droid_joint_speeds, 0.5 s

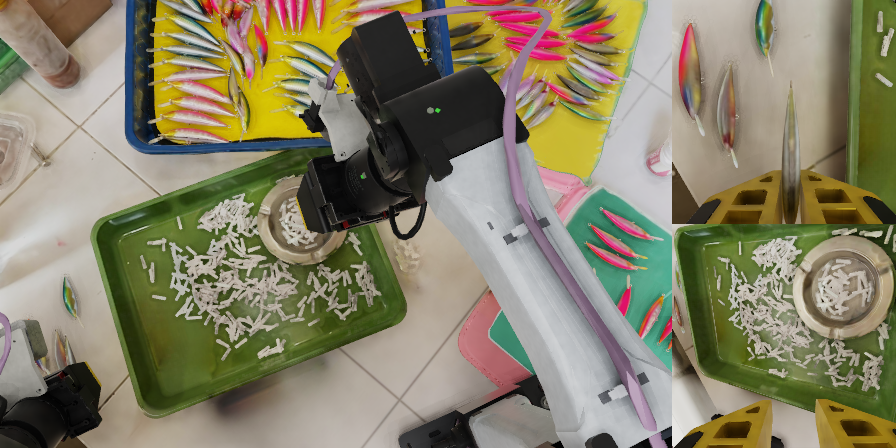R joints 2 88 80 -74 -26 7, 290 -68 185, 13 45 -89, -2 -89 -45, 22. L joints 39 80 46 -42 23 33, 247 267 67, 42 -17 -89, 2 -98 19, 7. Camera 144 -16 768, 21 -9 -97, -39 -92 0

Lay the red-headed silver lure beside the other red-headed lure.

[0.01, -0.01, -0.01, 0.01, 0.01, 0.01, 0.77, 0.02, 0.18, -0.20, 0.37, 0.02, 0.03, 1.00]
